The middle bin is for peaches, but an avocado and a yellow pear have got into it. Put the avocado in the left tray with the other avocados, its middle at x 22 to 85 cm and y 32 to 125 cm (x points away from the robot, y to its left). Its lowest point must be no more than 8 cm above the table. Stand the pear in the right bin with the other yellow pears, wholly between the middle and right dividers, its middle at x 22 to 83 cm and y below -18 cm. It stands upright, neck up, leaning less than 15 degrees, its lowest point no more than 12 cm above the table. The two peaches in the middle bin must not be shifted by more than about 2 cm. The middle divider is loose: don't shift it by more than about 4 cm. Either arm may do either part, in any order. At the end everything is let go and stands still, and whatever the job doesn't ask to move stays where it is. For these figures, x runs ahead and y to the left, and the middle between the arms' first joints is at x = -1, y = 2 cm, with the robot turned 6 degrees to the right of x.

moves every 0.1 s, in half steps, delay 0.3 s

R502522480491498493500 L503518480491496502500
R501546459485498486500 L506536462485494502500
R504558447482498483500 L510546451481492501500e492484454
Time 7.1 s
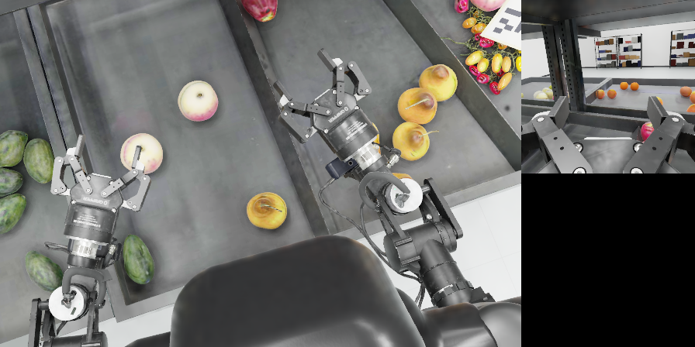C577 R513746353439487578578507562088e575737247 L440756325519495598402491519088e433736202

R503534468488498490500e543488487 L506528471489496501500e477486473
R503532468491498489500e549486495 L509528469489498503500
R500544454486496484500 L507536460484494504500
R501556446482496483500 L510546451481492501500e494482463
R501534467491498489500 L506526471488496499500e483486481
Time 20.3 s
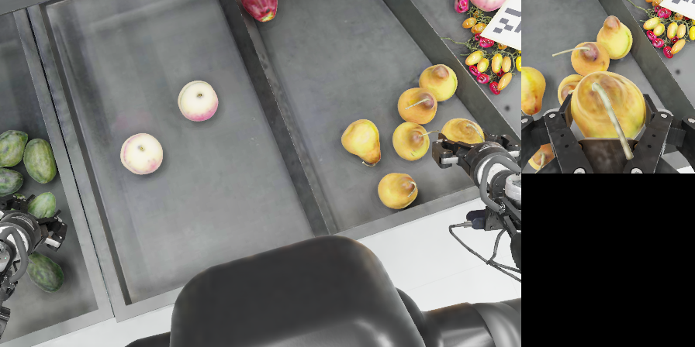C577 R595797338495580560600499509074e613712249 L396810304502586550416475548052e396716223

R528534510500508500490 L495522505
R513542504500506500490 L499522502
R510560503500508500490 L499532502
R507568498498510499490 L500536500
R506548502498506499490 L499524502
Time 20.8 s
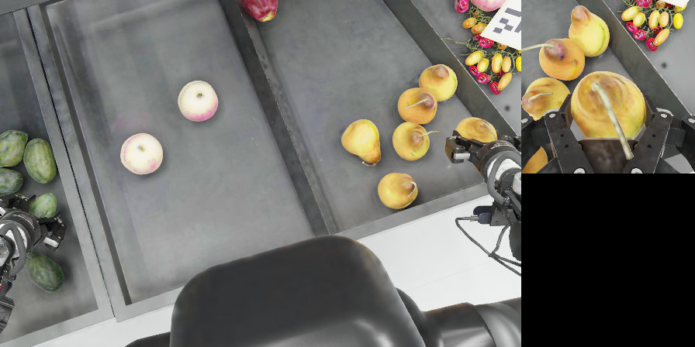C577 R603807341499580561600500501074e608717253 L395818305504587548418475552052e399719228

R502538501 L499518502
R501534502 L499516502
R499532498 L500516500
R498526499 L499512502
R501522498 L499508502
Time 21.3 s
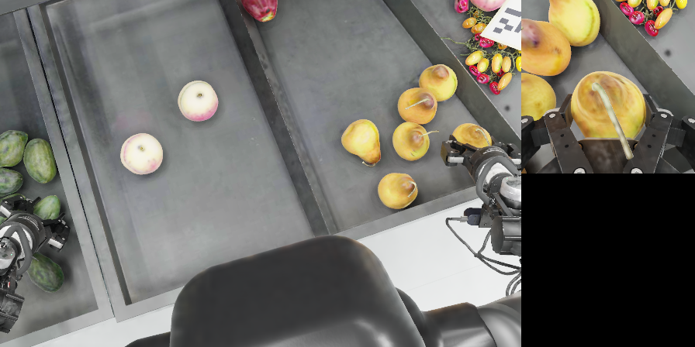C577 R605819341502580560600500497074e602723258 L395824305504588548418475552052e403721232

R500518500 L499506502
R501516498 L499506502
R499516498 L500506500
R499518498 L499506502
R501514498 L499506502
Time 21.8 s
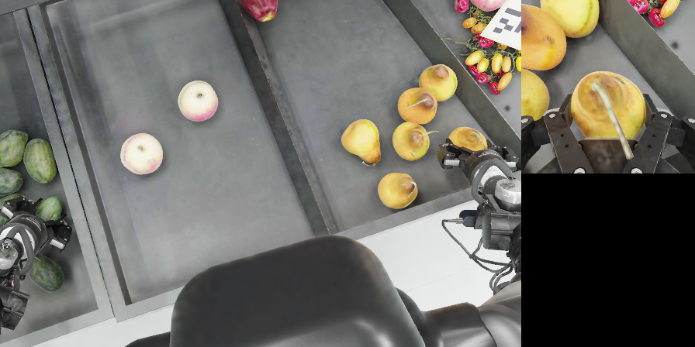C577 R605825341502580560600500497074e596726262 L395827305504588548418476552052e406723235

R500506500
hold
hold
R499502496
R499502496
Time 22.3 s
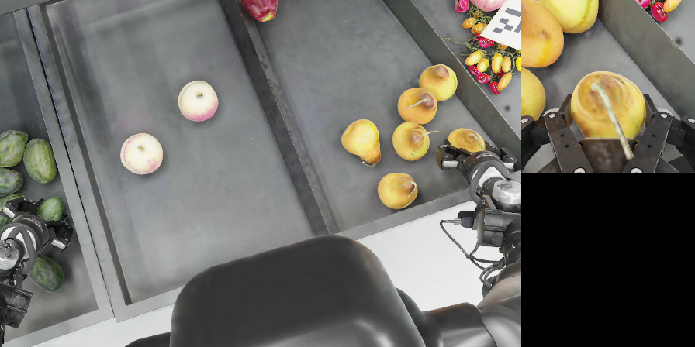C577 R605827341502580560600500497074e594726264 L395828305504588548418476552052e407724236

R499502498
R501502498
hold
hold
hold
R499500502502500501514 L498500499500500500515
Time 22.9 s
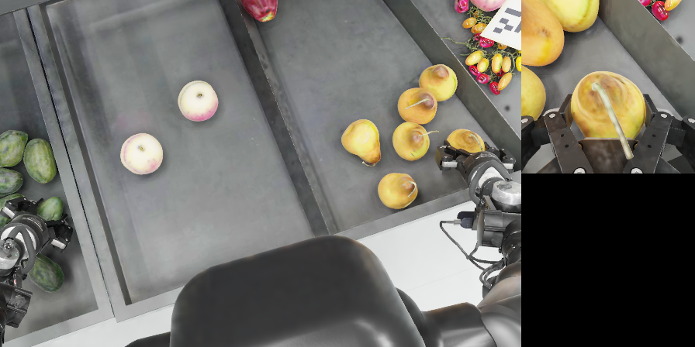C577 R604827340502580559600500497074e594727264 L395828305504588548418475552052e407723236

R499500502500500500514 L498500499500500500515
R500500500500500500511 L500500500500500500511
hold
hold
hold
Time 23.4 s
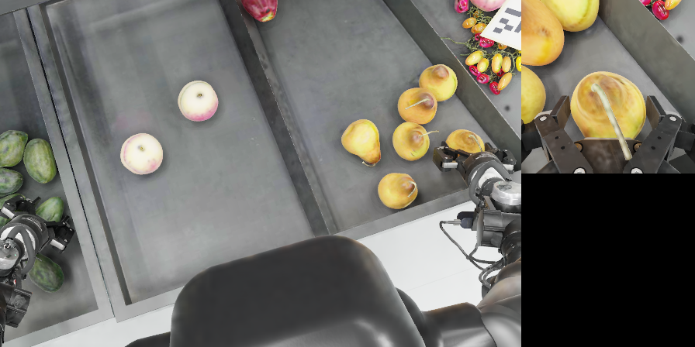C577 R604827341502580560600500497086e594727264 L395828305504588548418475552064e407723236

hold
R502472484 L500468492
R502444471 L499438483
R503424459 L492418475
R500418456 L495412472
R504414455507500496500 L498410468509500505500
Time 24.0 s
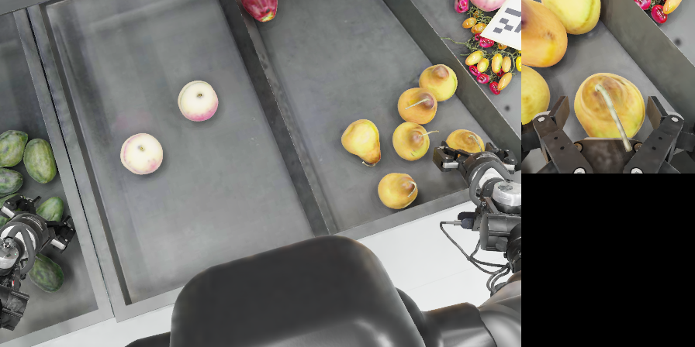C577 R604822338502580560600500497087e599723257 L395822304505588548418476552065e402720230

R506414456515500492500 L500412465516500509500
R510420449519500491500 L507420452518500511522
R515422448524500490500 L510420449521500514522
R510458463512500493500 L509456461512500508514
R503492482 L503492480
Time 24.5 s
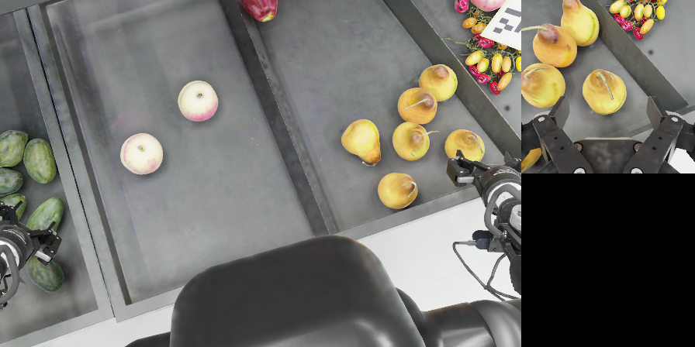C577 R605799328506573568600495496087e612713240 L396799297500582557420466549073e391709213

L499500498
hold
L496498499
hold
hold
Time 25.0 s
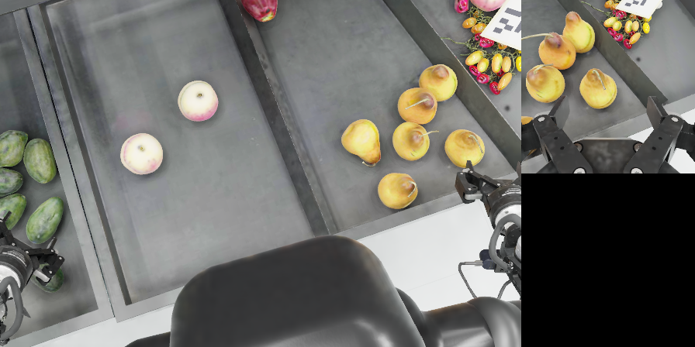C577 R607794324508569572600493496087e614708233 L397793293497579562421461547086e390703205

hold
hold
hold
hold
hold
hold
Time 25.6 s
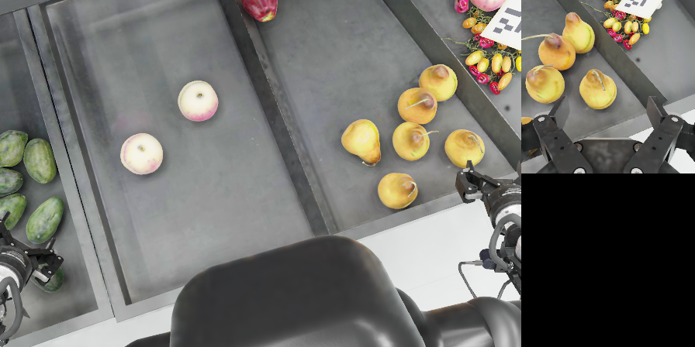C577 R607794324508569572600493496087e614708233 L397793292497579562421460547086e390703205

hold
hold
hold
hold
hold
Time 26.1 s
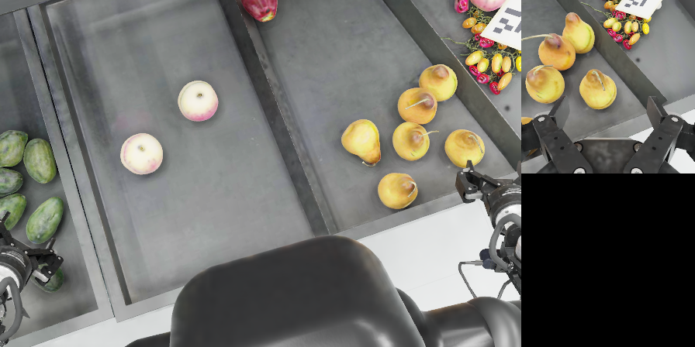C577 R607794324508569572600493496087e614708233 L397793292497579562421460547086e390703204

hold
